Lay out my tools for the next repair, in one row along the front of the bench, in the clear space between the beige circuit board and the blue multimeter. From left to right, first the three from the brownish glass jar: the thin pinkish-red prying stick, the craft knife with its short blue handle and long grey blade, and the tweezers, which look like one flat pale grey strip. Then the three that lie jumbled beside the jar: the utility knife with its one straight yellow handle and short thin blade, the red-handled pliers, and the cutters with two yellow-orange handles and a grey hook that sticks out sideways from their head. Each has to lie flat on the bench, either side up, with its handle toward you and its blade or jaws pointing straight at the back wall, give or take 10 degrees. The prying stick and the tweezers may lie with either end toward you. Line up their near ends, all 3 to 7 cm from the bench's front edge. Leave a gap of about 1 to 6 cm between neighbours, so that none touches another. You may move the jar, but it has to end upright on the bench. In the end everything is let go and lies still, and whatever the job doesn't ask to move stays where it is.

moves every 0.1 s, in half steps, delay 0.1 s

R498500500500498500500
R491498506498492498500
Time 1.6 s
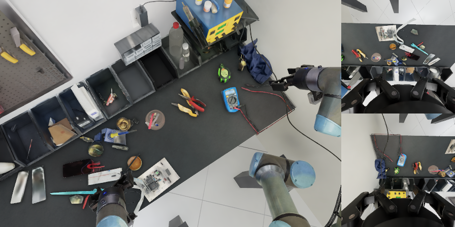C573 R605719355475586544414501449088 L450721260476587542415502447087

R482496512497480495500
R469492519494470491500
R460492523494458489500
R447494530491450488500
R436498536491440488500
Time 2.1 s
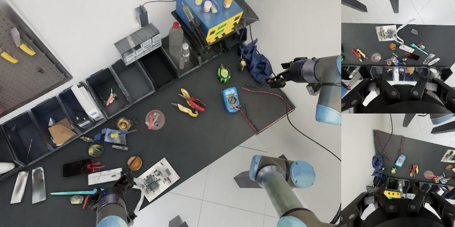C573 R599718359471589535427503432088 L450721260476587542415502447087

R423504539491434486500
R409512542491426486500
R394520541491420486500
R380530540489414486500
R366542533489410488500
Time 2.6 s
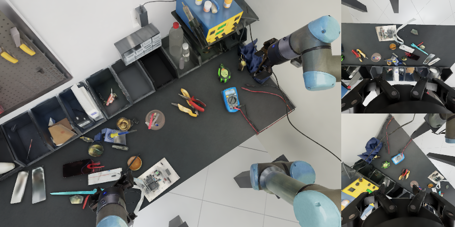C573 R577721369468595508482502402088 L450721260476587542415502447087

R352556524487406488500
R341570512488404490500
R332580499486402493500
R329592484487404495500
R327602468485404497500
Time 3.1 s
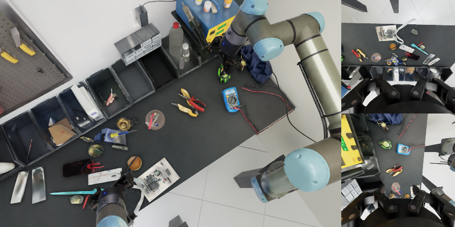C573 R541737371481596478554491416088 L450721260476587542415502447087

R330612451483406498500
R335618435481408498500
R346620421482414500500
R360620411482420500500
R377616406482426500500
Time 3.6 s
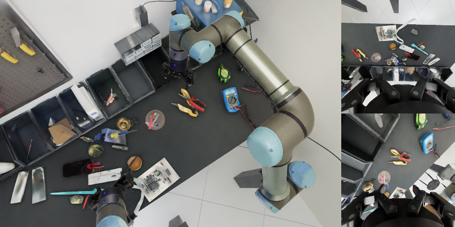C573 R504763356505591459595483474088 L450721260476587542415502447087

R393610404482432500500
R410602407482440502500
R429588415484450501500
R446572428488460501500
R462554445490470500500
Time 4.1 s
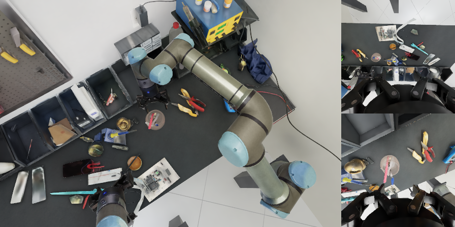C573 R486784338523586454597483517088 L450721260476587542415502447087

R478534466494482499500
R491516486498492498500
R497504497
hold
hold
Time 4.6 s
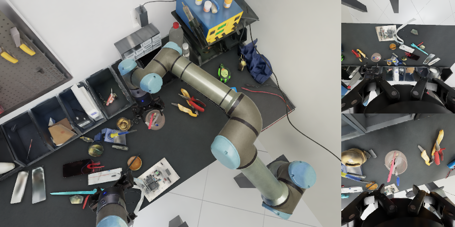C573 R482789332528584454595483528088 L450721260476587542415502447087

hold
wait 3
R503510495500500500460
R506518490500502500460
R507524486500502500460
R505520487500502500463
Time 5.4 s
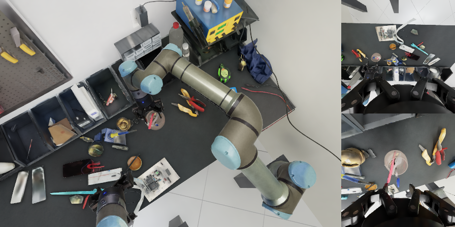C573 R483792331529584454595483528061 L450721260476587542415502447087

R505520487500500500479
R507520486500500500485
R507518486
R508520488
R506518489
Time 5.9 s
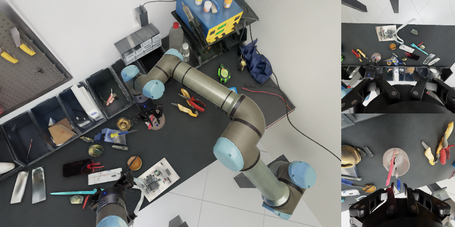C573 R484798328529584454595483528032 L450721260476587542415502447087

R508520488
R504512491
R503506493
R500498498500500502468
R500496498500500502468
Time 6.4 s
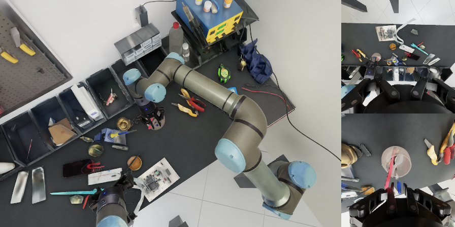C573 R485801326529584454595483528031 L450721260476587542415502447087

R500494500500500500470
R500496500500500500486
R501488496500500500488
R504484489500500500488
R507448476500500500488
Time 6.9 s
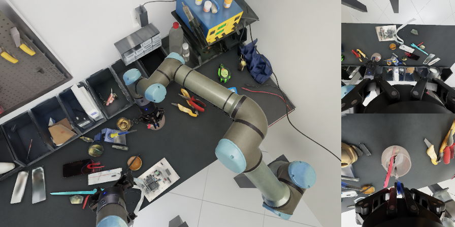C573 R486799326529584454595483528013 L450721260476587542415502447087

R509424465
R512406461
R510406463
R522406460509498502490
R533408456517496504490
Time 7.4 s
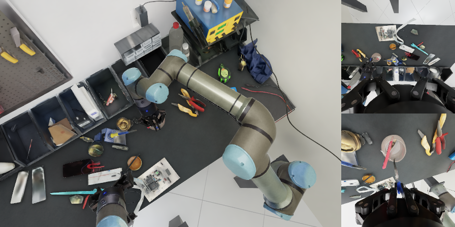C573 R488783318529584454595483528013 L450721260476587542415502447087

R551414450526492505490
R557418449528490506490
R538448467519492504490
R515476486509496502490
hold
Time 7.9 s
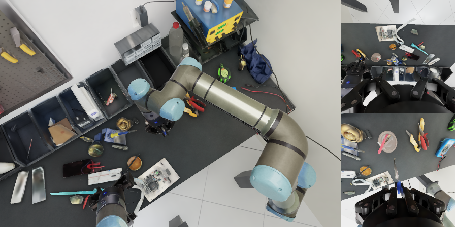C573 R497766309527592471594482530013 L450721260476587542415502447087

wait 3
R500504500
R499516496504498501490
R499534494509496502490
R497550488515492503490
R499562486519490504490
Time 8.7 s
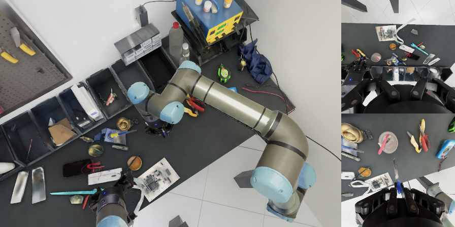C573 R497770308527593474593481531013 L450721260476587542415502447087

R500574482524488505490
R505584476526488507490
R508588472528486508490
R516590468531486510490
R521588465533486511490
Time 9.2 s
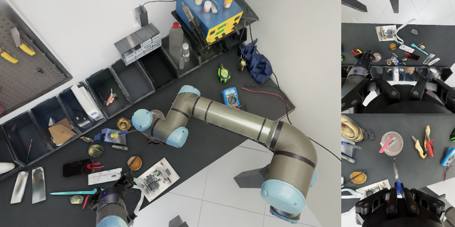C573 R498791303524597498590479537013 L450721260476587542415502447087

R531586463533486511490
R538580459534486513490
R545570460532488516490
R551560460532490518490
R557550463530490516490
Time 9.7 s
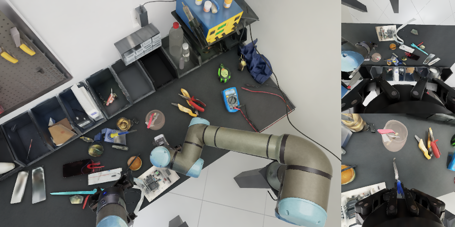C573 R506809294512596525589478540013 L450721260476587542415502447087

R562542464528492516490
R563530468526492515490
R561522470522494516490
R558514477519494514490
R549510481515496513490
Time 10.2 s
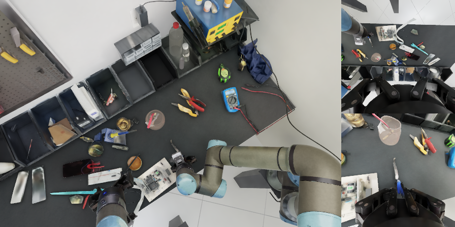C573 R520816287499590544589481542013 L450721260476587542415502447087

R538504488512498508490
R523500491507500505490
R510498498
R502500500
hold
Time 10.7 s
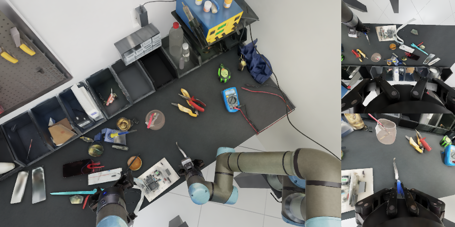C573 R525817285495587549589482541013 L450721260476587542415502447087

hold
hold
R502508502498500500490
R502518502496500499490
R502526502
R500526500
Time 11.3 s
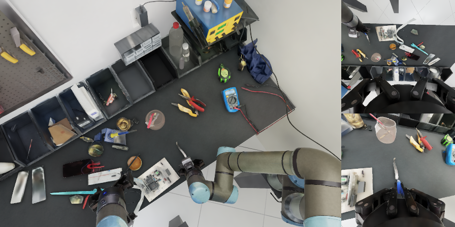C573 R525818285495588548589482542013 L450721260476587542415502447087

R500524500
R500524500
R502518500498498500514
R500512500498498500514
R500504500500500500514
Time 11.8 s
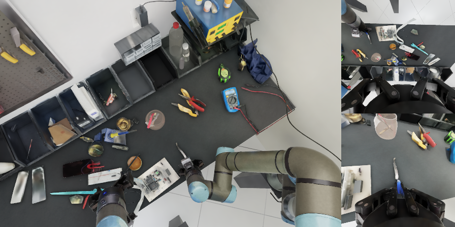C573 R526823285495588547589483542017 L450721260476587542415502447087

R500502500500500500506
R496484501
R493470497
R484452510496504499500
R475448518491508498500
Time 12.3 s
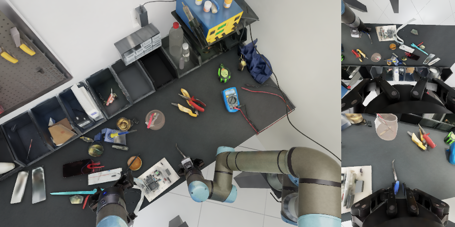C573 R525821285495588547589482543027 L450721260476587542415502447087

R479464519492506500500
R490484508
hold
hold
hold
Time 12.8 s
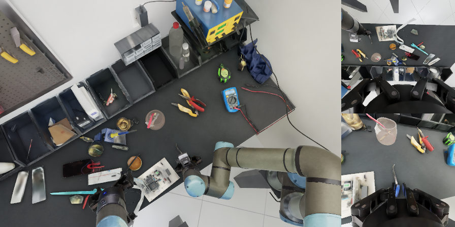C573 R522815288497590543590484541027 L450721260476587542415502447087

R490498502498502500500
R468498513488508501500
R438496528476518501500
R410492548464526502500
R391482564454532504500
R383468583446538506500
R384448597442544508500
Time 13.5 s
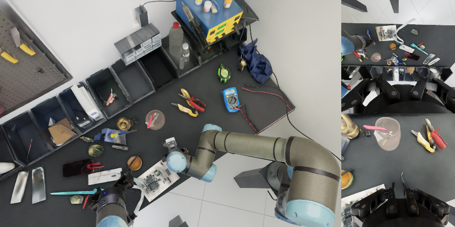C573 R502812299500599516597496525027 L450721260476587542415502447087

R393432609443546510500
R406420616446546514500
R422416615450542513500
R441418605458538513500
R457432585467530509500
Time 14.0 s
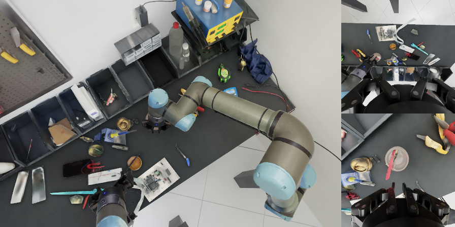C573 R481794324489596475599509489027 L450721260476587542415502447087

R477456554479520507500
R489480525490508502500
R499496506
hold
hold
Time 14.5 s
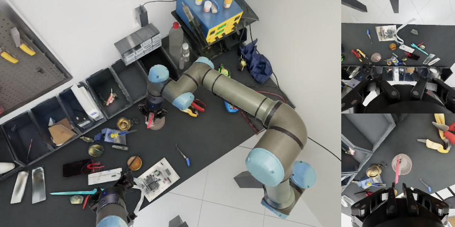C573 R478788331484593468598510480027 L450721260476587542415502447087

hold
R495514497500504502500
R492524493500506502500
R490532490500508502500
R492530490500508502500
R492532490500506502500
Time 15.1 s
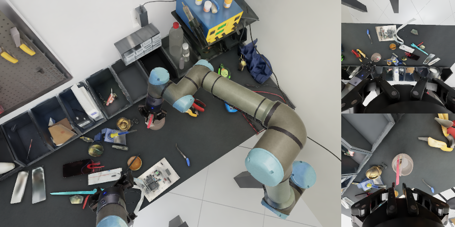C573 R477792330481593469596511476027 L450721260476587542415502447087

R492530490500506502500
R491528488
R494530489
R494530489
R494530489
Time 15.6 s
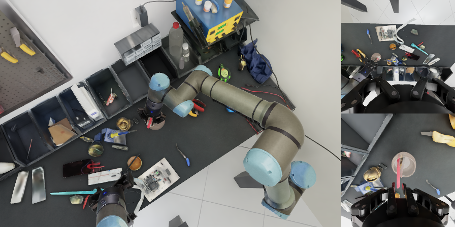C573 R475799328480593470596512474027 L450721260476587542415502447087

R493530487
R493530487
R496522491
R498514492
R499504496500500500473
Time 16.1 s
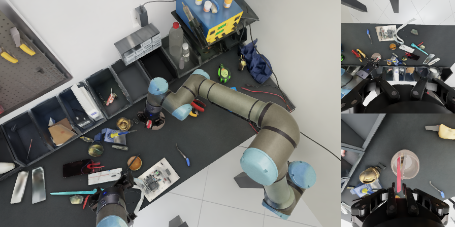C573 R474804327480593470596512474027 L450721260476587542415502447087

R499502496500500500473
R500500498500500500474
R500500498500500500488
R501490496500500500488
R502480491500500500488
R505448485
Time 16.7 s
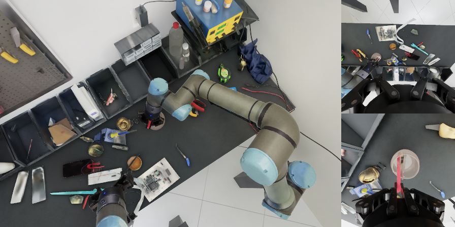C573 R474803326480593470596512474012 L450721260476587542415502447087

R506422478
R505404476
R505404474
R518408468503494497490
R528410459509488496490
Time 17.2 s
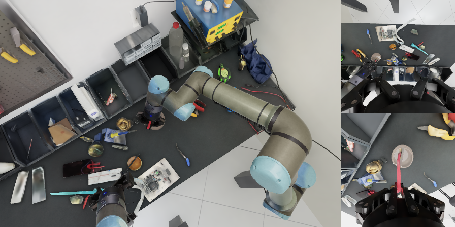C573 R476787321480593470596512474012 L450721260476587542415502447087

R543414452515480495490
R548418449517476494490
R554420445519474492490
R553422443519476492490
R531448465514486497490
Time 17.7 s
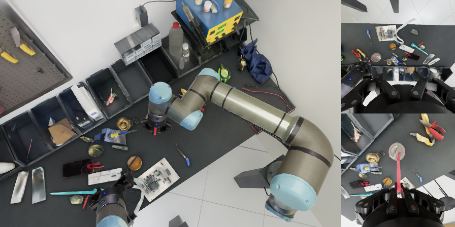C573 R486769310490597479599509491012 L450721260476587542415502447087

R513476485506494499490
hold
hold
hold
hold
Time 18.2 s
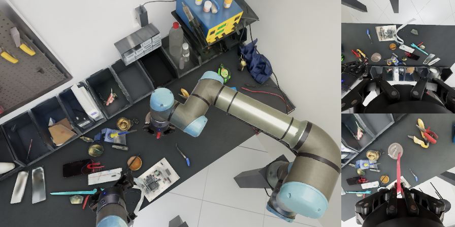C573 R489764307492598482600508496012 L450721260476587542415502447087

R500506498502498502490
R502526489506492501490
R504558479512484499490
R509584465518478500490
R517606455522472499490
R527620445527468500490
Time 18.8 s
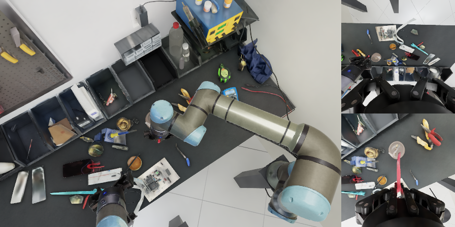C573 R490778301493599492599508509012 L450721260476587542415502447087

R538624439529464500490
R550624436531462501490
R560616436533462499490
R568606436533464499490
R573588441531466500490
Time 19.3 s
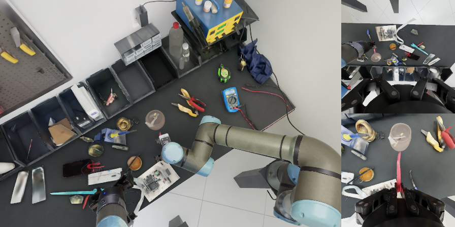C573 R501805287493599514592501538012 L450721260476587542415502447087

R575572449527470500490
R567554459521476502490
R553538470516482501490
R535522482511488502490
R517508492506494501490
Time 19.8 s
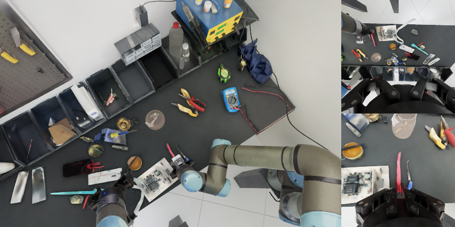C573 R514817279489595528584494554012 L450721260476587542415502447087

R504500499
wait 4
R500508500
R498518500498500500490
R498526500
R500526502
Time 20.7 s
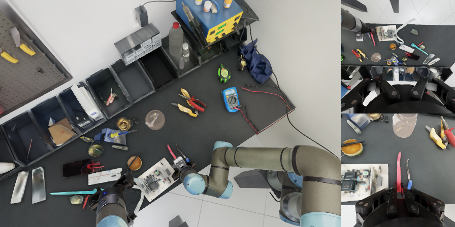C573 R515820278488595528583494555012 L450721260476587542415502447087

R502526502
R502526502
R502520500498502498514
R502514500498502498514
R502506500500500500514
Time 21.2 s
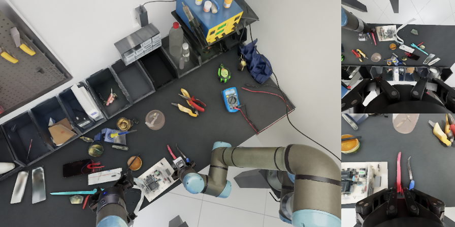C573 R515824278488595528584495554021 L450721260476587542415502447087

R500504500500500500505
R500488500
R500472500
R493454514498504498500
R487448525493510497500
